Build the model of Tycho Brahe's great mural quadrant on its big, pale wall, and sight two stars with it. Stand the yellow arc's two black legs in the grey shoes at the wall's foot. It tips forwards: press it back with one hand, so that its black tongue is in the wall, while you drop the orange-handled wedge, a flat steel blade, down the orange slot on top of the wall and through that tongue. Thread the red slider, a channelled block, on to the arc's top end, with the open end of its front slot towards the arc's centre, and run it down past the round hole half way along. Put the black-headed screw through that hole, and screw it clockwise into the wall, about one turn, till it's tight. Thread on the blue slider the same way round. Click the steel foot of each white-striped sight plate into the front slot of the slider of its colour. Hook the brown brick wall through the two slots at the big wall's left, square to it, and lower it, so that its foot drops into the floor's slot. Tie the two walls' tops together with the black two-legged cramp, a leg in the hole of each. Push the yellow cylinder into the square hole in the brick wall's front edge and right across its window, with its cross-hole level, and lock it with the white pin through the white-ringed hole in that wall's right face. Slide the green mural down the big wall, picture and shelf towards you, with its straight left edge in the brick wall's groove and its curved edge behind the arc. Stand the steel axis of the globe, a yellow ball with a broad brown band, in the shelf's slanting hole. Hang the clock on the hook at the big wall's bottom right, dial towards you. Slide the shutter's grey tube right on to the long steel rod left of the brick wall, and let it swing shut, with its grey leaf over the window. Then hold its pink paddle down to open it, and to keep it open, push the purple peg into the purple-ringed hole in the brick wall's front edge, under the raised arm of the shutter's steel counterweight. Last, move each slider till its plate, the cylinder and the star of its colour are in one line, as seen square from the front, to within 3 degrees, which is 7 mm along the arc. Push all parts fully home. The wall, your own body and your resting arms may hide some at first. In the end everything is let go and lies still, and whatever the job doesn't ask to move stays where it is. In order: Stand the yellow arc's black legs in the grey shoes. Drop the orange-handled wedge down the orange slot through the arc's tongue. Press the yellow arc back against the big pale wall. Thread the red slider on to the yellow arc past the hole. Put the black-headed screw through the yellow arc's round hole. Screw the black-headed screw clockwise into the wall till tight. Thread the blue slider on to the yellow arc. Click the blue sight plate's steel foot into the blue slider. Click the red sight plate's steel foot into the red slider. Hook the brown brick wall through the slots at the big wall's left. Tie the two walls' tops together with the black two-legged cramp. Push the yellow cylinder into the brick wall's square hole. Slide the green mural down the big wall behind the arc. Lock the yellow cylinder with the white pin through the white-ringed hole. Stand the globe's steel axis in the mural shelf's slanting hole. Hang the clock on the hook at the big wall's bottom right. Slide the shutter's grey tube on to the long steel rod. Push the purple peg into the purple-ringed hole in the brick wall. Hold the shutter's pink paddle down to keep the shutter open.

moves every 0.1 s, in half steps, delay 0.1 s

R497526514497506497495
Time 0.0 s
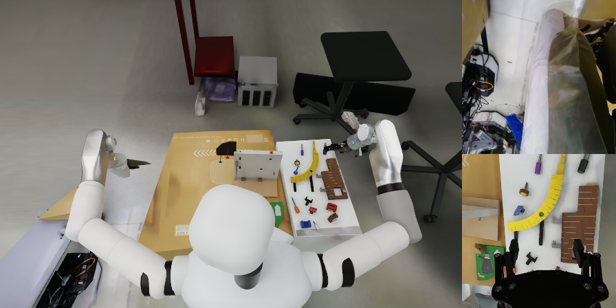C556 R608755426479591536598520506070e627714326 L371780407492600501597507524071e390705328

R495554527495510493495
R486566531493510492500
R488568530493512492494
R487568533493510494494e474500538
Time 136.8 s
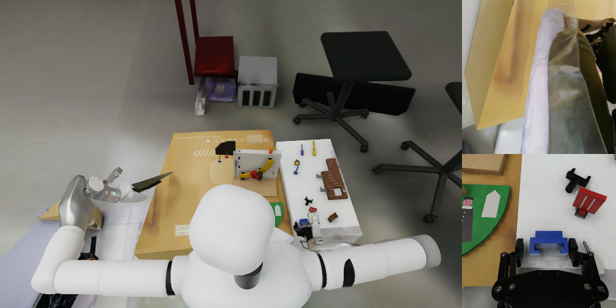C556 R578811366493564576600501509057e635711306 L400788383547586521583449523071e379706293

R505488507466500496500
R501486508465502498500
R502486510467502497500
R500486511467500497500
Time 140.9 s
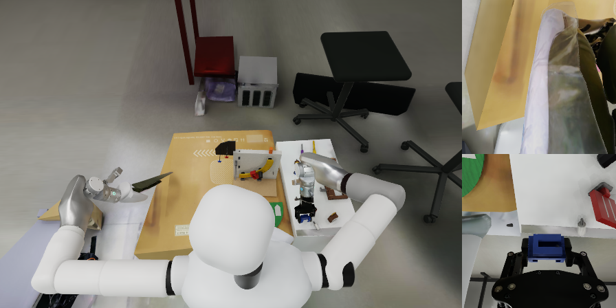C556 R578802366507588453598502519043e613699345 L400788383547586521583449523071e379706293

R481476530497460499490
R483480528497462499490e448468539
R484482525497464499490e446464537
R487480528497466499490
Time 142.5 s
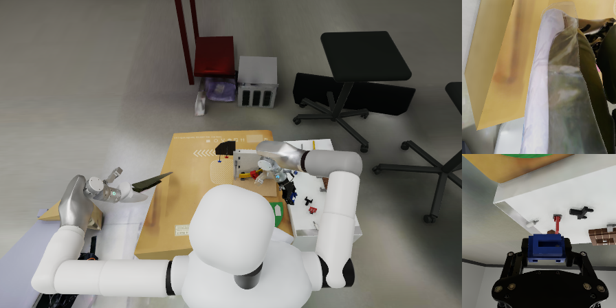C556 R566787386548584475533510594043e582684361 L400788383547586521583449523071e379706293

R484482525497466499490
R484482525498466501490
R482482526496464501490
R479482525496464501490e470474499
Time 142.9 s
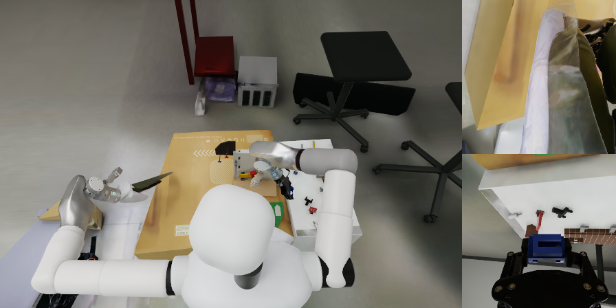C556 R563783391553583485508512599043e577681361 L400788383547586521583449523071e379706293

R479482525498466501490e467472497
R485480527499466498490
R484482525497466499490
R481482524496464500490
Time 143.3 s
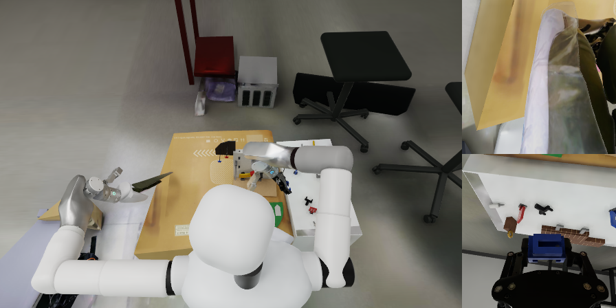C556 R560780396556583497484515598043e574677360 L400788383547586521583449523071e379706293

R479482525496464501490
R479482525496466501490
R481482524498466501490e493484494
R481482524498466501490e496484495
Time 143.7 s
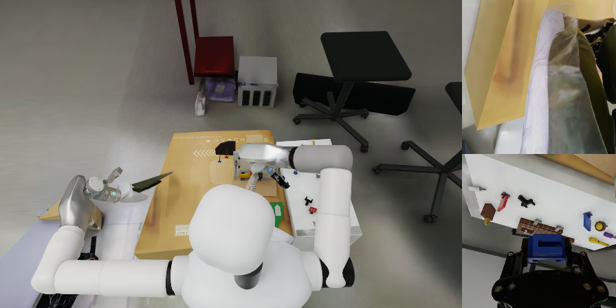C556 R556776401554584509459517590043e573675360 L400788383547586521583449523071e379706293

R483480523497466499490
R481482524496466501490
R481482524496466501490
R483484523496466501490
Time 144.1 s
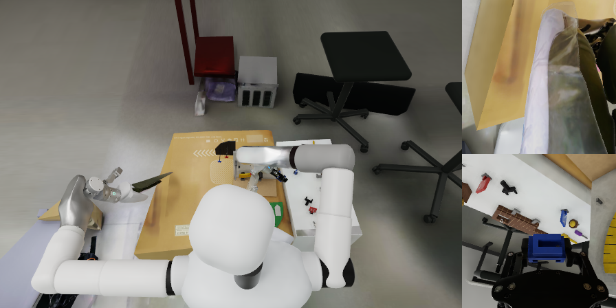C556 R553772407552583520438520576043e575673359 L400788383547586521583449523071e379706293

R480488520496466501490e519504499
R482488520494468502490e504484492
R482482522496466501490
R486478526497466499490
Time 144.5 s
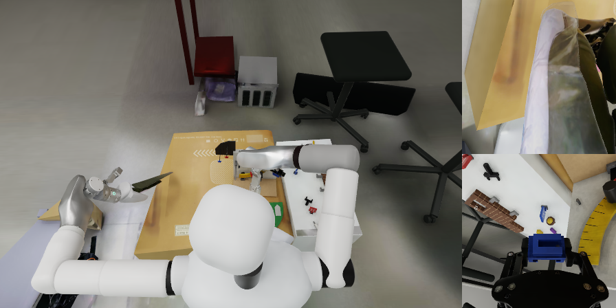C556 R549770411544585529421521557043e577671358 L400788383547586521583449523071e379706293

R486478525497466499490
R486480525497466499490
R485482523497466499490
R486482525497466499490e498472484
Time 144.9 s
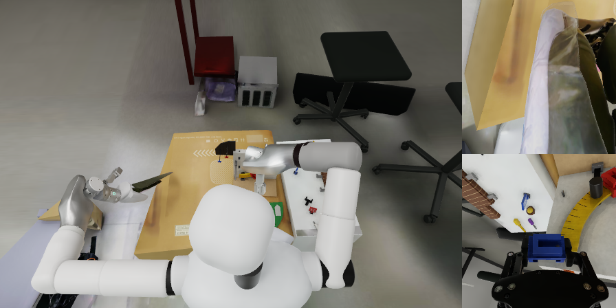C556 R546766416536585537409524534043e575665354 L400788383547586521583449523071e379706293

R482480526496464501490e488460479
R487478528499464498490
R494486517499480498490
R497496514499486498490
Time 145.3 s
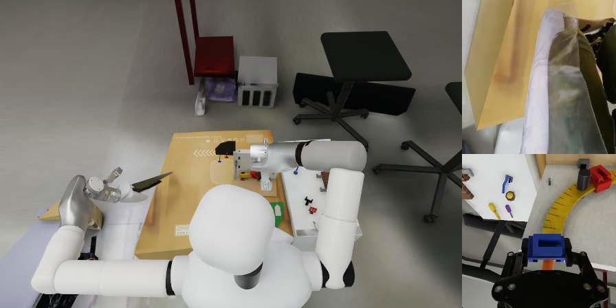C556 R542763420526587542404523513043e575660352 L400788383547586521583449523071e379706293

R492500520497482499490
R497498516499488498490e515512505
R500500513e521522511
R495514504
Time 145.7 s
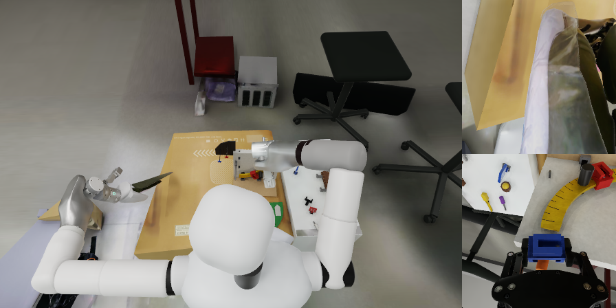C556 R542763423524586544403524505043e575660352 L400788383547586521583449523071e379706293

R498514505
R499512509
R499510509
R498510507e512522510
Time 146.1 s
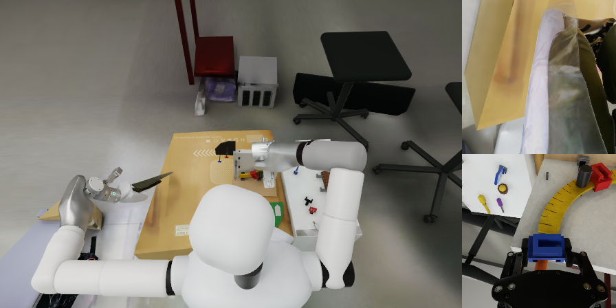C556 R541765424523587544403524505043e577663353 L400788383547586521583449523071e379706293

R500508504e514518508
R498506501
hold
hold
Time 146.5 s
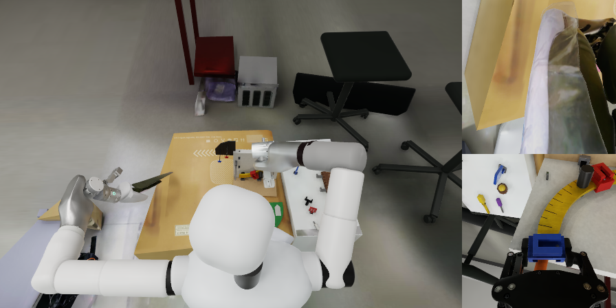C556 R542766425524587544403524505043e578665354 L400788383547586521583449523071e379706293

R498504501500500504490
R499506503501500508490
R503512501500500511490
R501516497498500511490
R503518497500500513490
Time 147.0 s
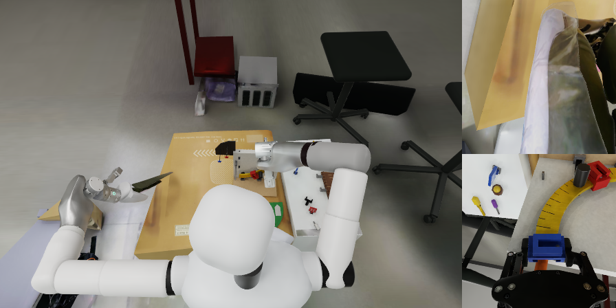C556 R542767425518588544402518504043e582667354 L400788383547586521583449523071e379706293

R501518497500500513490e545530500
R502520495499502513490e545534500
R501520497499502513490
R499514498500500511490
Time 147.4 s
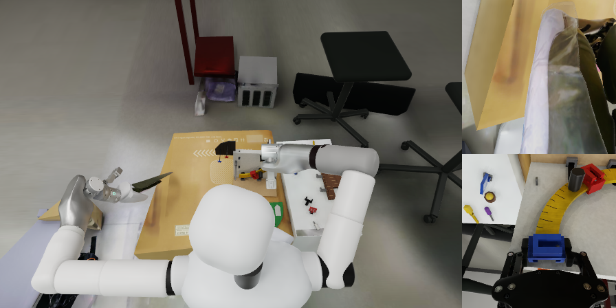C556 R542771425510589544401509505043e589671354 L400788383547586521583449523071e379706293

R499512498502500510490
R499514498502500510490
R499514498500500511490
R497512499499500509490
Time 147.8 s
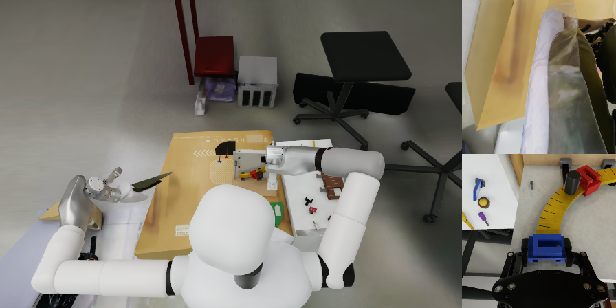C556 R542773425504589545400502505043e593674353 L400788383547586521583449523071e379706293

R497508499e517520500
R499504498e513516500
R497504499
hold
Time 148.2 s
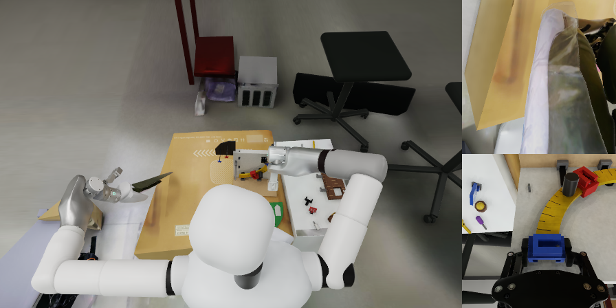C556 R542774425503589545400500505043e596676353 L400788383547586521583449523071e379706293

hold
hold
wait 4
R498512501500500511490
R496526500500500523490
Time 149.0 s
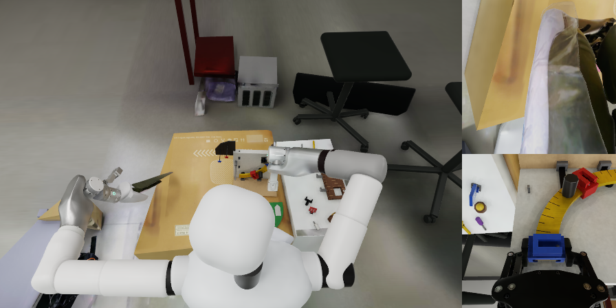C556 R542775425500589545400498505043e598678353 L400788383547586521583449523071e379706293

R497534499500500528490
R496534500500500528490
R496532500501500525490
R493532498501502525490e539546483
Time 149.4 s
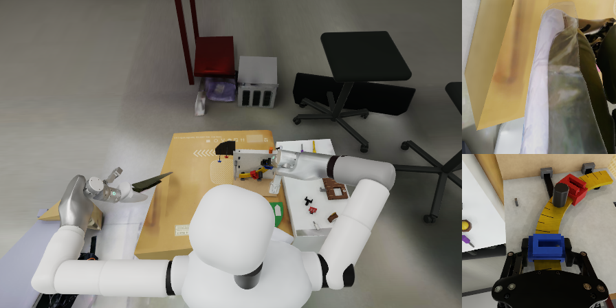C556 R541782425482587545403478504043e605685350 L400788383547586521583449523071e379706293

R493528498500502523490e533544486
R493524498500500522490
R494518500500500517490
R498510501501502508490
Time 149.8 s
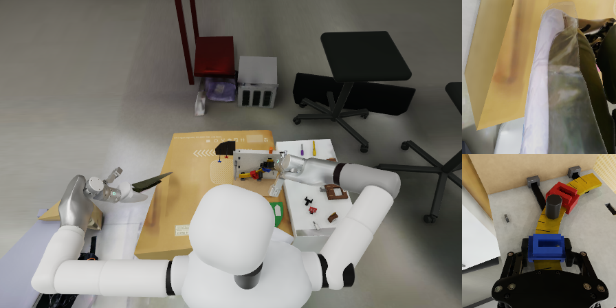C556 R539786425470584546407464504043e610691348 L400788383547586521583449523071e379706293

R497508499500502506490
R494510500500500511490
R496512500500500511490
R496510500502500510490
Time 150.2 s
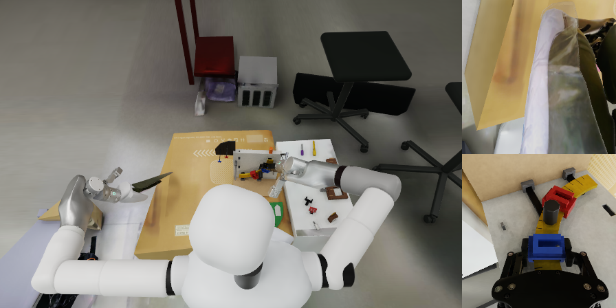C556 R538789425465582546409458505043e611694347 L400788383547586521583449523071e379706293

R494510500502500510490
R497508499500500506490
hold
hold
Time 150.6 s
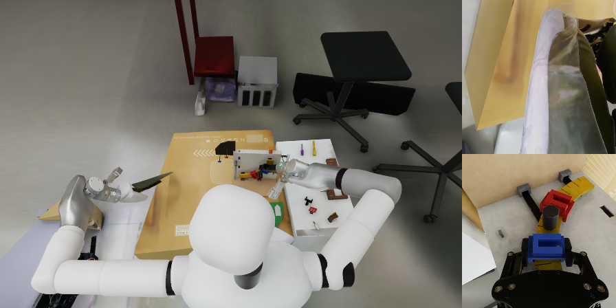C556 R537790425461580547411454504043e612696347 L400788383547586521583449523071e379706293

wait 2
R498500501498500501515
R498500501498500501515
R500500500500500500513
hold
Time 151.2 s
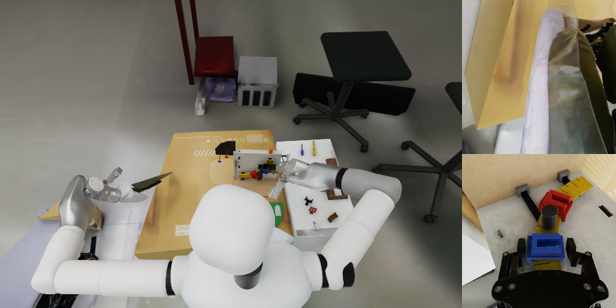C556 R537790425461580546411454504056e612696346 L400788383547586521583449523071e379706293

hold
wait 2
R511486477
R517472455
R538472458500506494500
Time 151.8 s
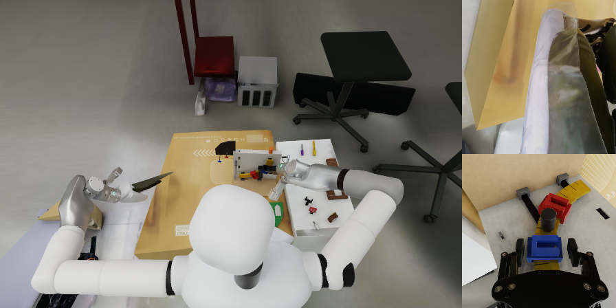C556 R538787420461580546411454504056e614694344 L400788383547586521583449523071e379706293

R552484468497512486500
R563498479493518481500
R569508489490522480500
R547506495493514486500
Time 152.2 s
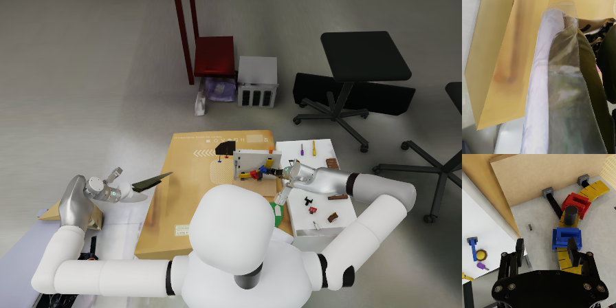C556 R551787415477586545407466517056e618692340 L400788383547586521583449523071e379706293

R547510506494514485500
R562516517492520479500
R549512516494516483500
R541514525494512485483e484508519
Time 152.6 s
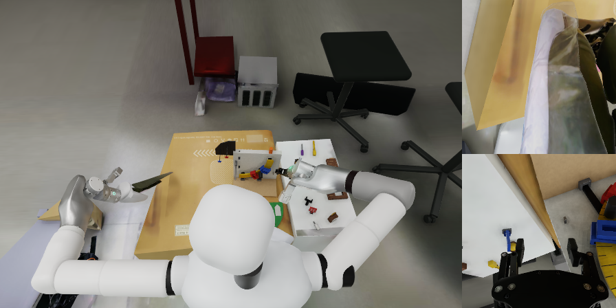C556 R561789417492590543407478529056e616691342 L400788383547586521583449523071e379706293

R549522535492516484483e474512527
R548520542493516486488
R524512525496508491500
R520510520497506493486
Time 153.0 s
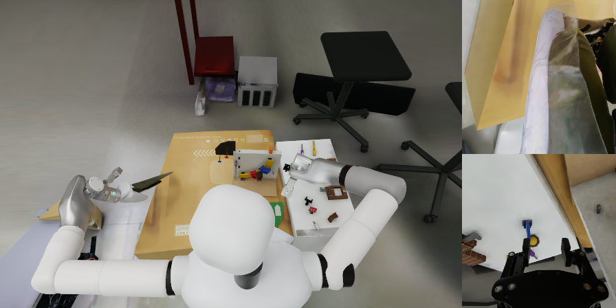C556 R570792424505592540408488538040e612692346 L400788383547586521583449523071e379706293

R524514519495508491486
R525512522496508491491
R517512517497506493500
R516510513496506495500
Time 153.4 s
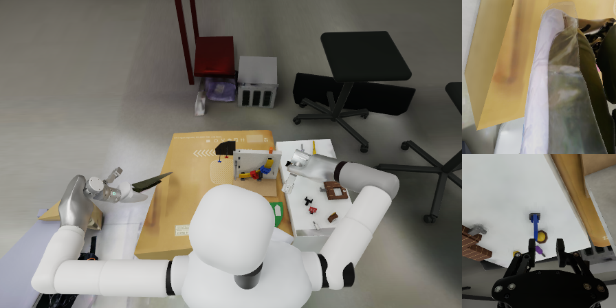C556 R574794428512592537410494543027e608693349 L400788383547586521583449523071e379706293

R512508510496504495500
R512506508499504496500
R509506507499504496500
R511506507
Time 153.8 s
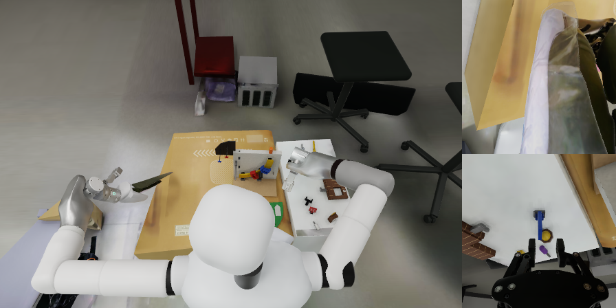C556 R576796430515592535411497545027e606693351 L400788383547586521583449523071e379706293

R509504507499502496500
R511506507
R506504504
R503502501
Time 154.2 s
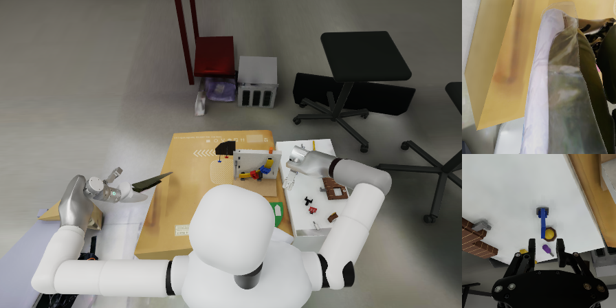C556 R578796431517592535411499546027e604694352 L400788383547586521583449523071e379706293

hold
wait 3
R506522504
R508536510497502499500
R508534505
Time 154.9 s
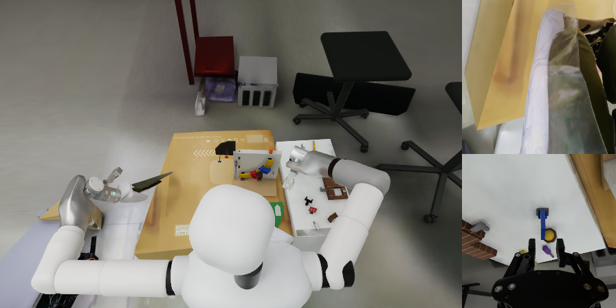C556 R579800432517592534412500547027e603695353 L400788383547586521583449523071e379706293

R503526507
R505524507
R504522505
R503516503
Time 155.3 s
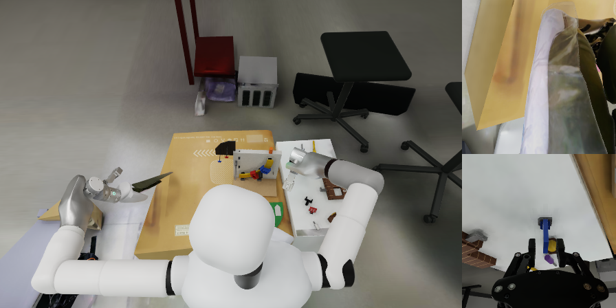C556 R579804434518592534412500547027e601699355 L400788383547586521583449523071e379706293

R501512502
R503510501
R501512504
R503512503
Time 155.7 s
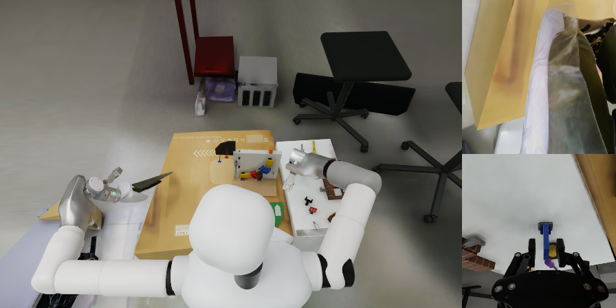C556 R580807434518592534412500547027e600700355 L400788383547586521583449523071e379706293

R503512501e504516499
R503508501e505514496
R500504500
hold
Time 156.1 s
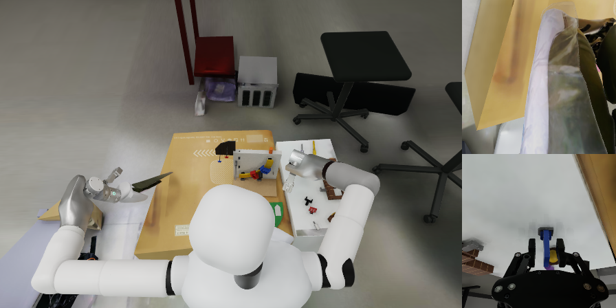C556 R580808434518593534411500546027e600702355 L400788383547586521583449523071e379706293

R503498501501500502473
R503500501501500502473
R501500502500500500485
R498500501500500500495
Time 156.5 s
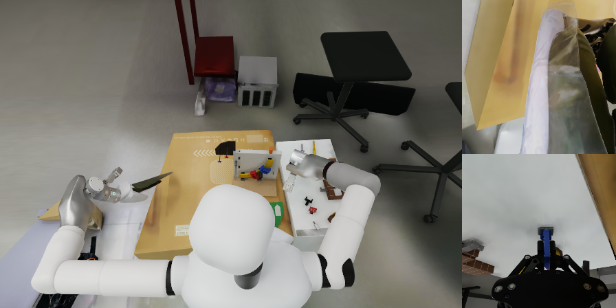C556 R580808434517593534411500547006e601702355 L400788383547586521583449523071e379706293

R498498501500500500495
R497500499500500500495
R498500501
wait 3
R502482493507504502495
R508464486514510503495
R505462479514516510495
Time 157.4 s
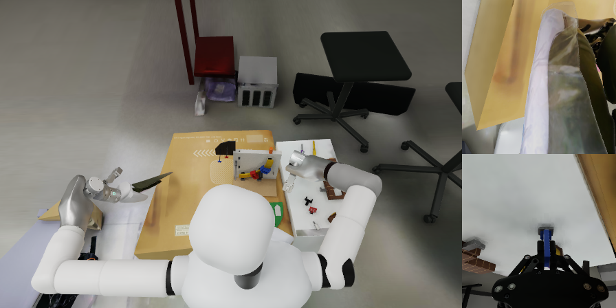C556 R581806433518591537413497549006e604703352 L400788383547586521583449523071e379706293

R496466478512520515495
R485476471510524522495
R482482468509524524495
R489490476504516518495
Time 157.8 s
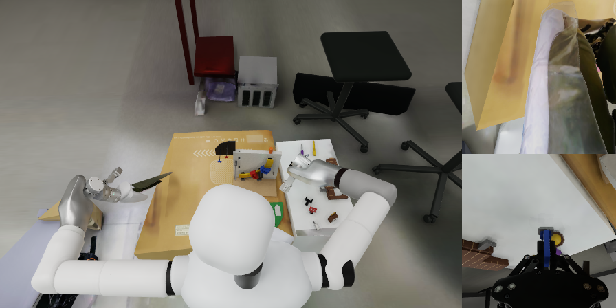C556 R578800428513590543423482561006e612703346 L400788383547586521583449523071e379706293

R489492483503514514495e517496483
R487492483505514513495e516496485
R489490483505512513495
R496492489504508509495
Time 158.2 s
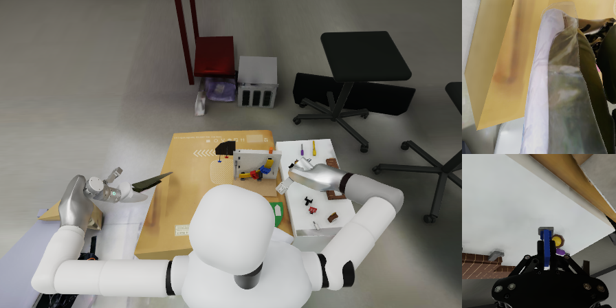C556 R575799425508589544431473567006e616704342 L400788383547586521583449523071e379706293

R496496491502508506495
R495496491503508507495
R492494490503508507495
R496496489503508507495
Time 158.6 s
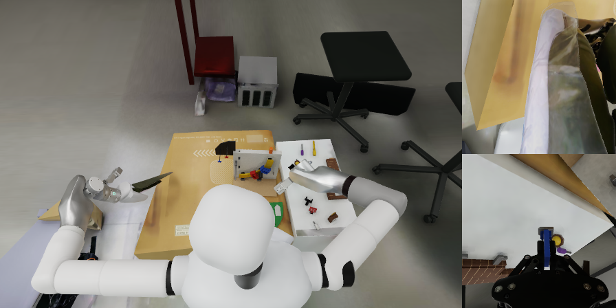C556 R574798423506589546437468571006e618705340 L400788383547586521583449523071e379706293

R492496490503508507495
R496496491500508506495
R496496495
hold
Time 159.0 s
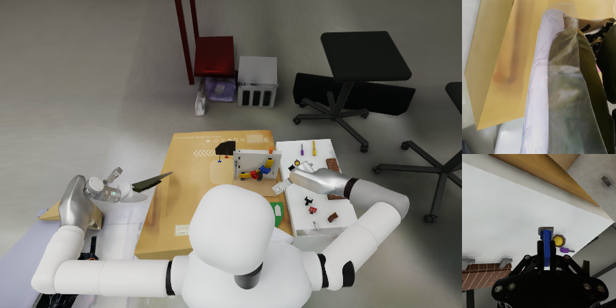C556 R573797421505589546441465573006e620705339 L400788383547586521583449523071e379706293

hold
hold
R495496491504508509495
R487492483506516517495
R485492478505520519495
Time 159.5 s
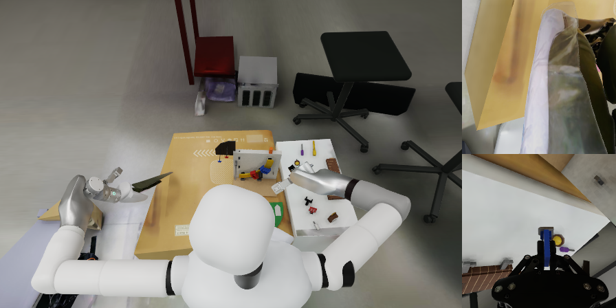C556 R571796420502588548448460575006e621706337 L400788383547586521583449523071e379706293

R483490478505520519495
R482492481505520519495
R482494481505520519495
R483494483505520519495
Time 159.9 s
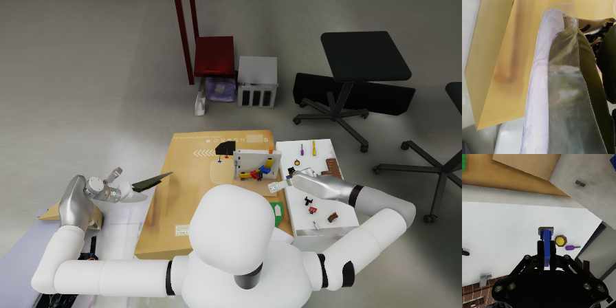C556 R567794416497585552466450580006e624708333 L400788383547586521583449523071e379706293

R483494483506522521495
R484494485506522521495
R484496485504522522495
R482494487505524524495
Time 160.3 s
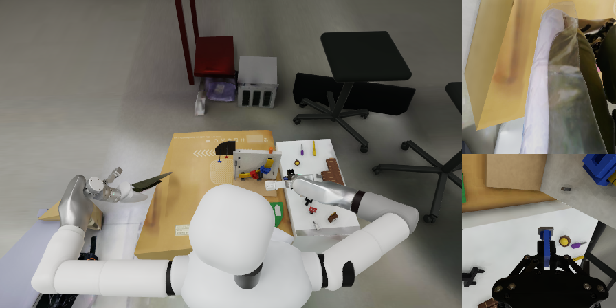C556 R564793414492582557488443581006e626709329 L400788383547586521583449523071e379706293

R481496488507524523495
R481498488504522522495
R480498486505522524495
R480496492505526526495
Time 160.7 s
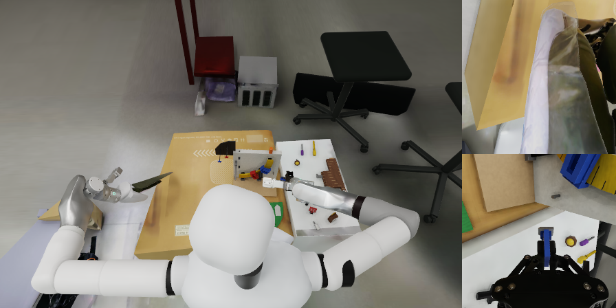C556 R559791412489577563513439578006e627711327 L400788383547586521583449523071e379706293

R481500490505526524495
R478498493505524524495
R473500491503524526495
R474500495506524528495
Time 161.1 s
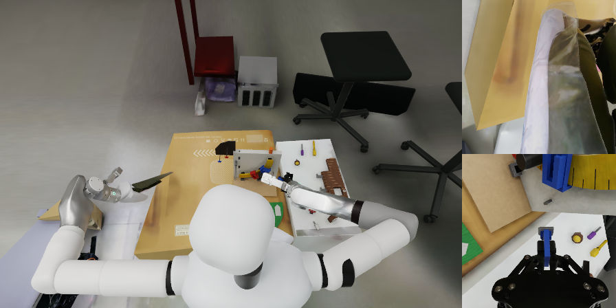C556 R556791411488572568540441570006e627714326 L400788383547586521583449523071e379706293

R474500495505522526495
R474500493503522526495
R473498495503522526495
R474500495503522526495
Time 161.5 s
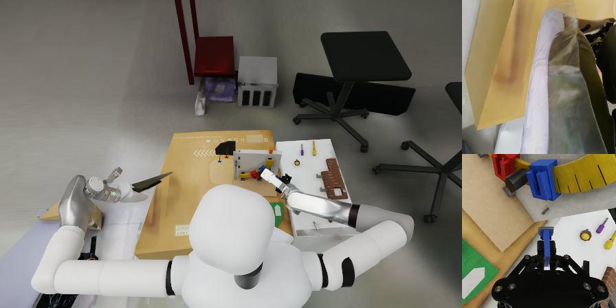C556 R552790411488567573562448558006e625719326 L400788383547586521583449523071e379706293

R473500495505520526495e490534497
R473500495505518526495e490534495
R473500495503518526495
R475498496503518525495
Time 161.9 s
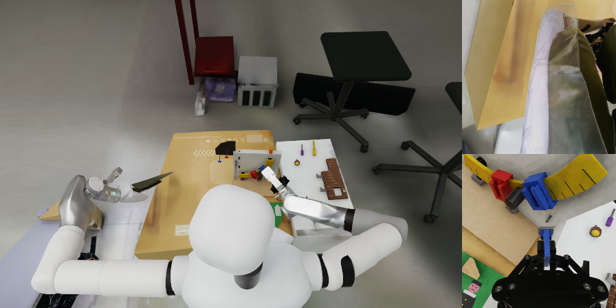C556 R548790411487562578579459545006e624724326 L400788383547586521583449523071e379706293

R473498497503518526495
R473498497503518526495
R473498497503516526495
R473498497503516526495
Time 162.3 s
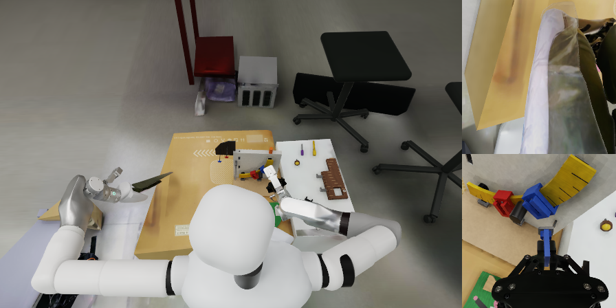C556 R544789411487557581591474533006e621730325 L400788383547586521583449523071e379706293

R477500496503516525495
R475498496503514525495
R476498498503514526495e481550473
R478498500503514526495e479554467
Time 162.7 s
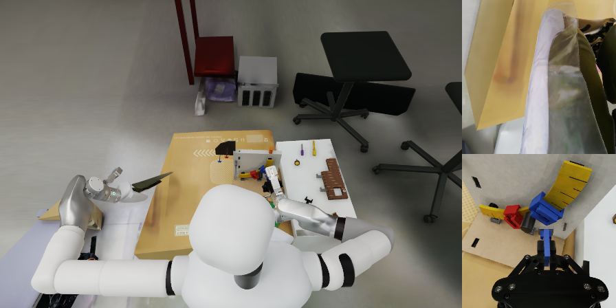C556 R539788410486552584597491522006e618738322 L400788383547586521583449523071e379706293

R480502497503514526495
R478500500503514526495
R476500498503514526495
R474498499504514528495
